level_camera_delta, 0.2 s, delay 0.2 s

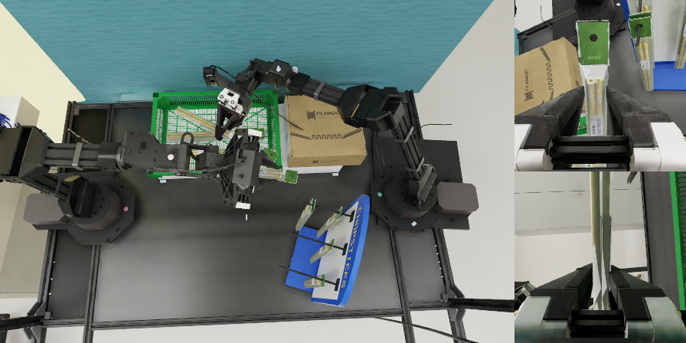R -97 799 375, -49 13 -86, 7 99 11, 9. L 34 684 231, 82 58 5, -16 31 -94, 21. Camera 1032, 0 95 33, 100 0 0

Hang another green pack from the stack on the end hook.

R500500500500500500496 L507502483489505463479
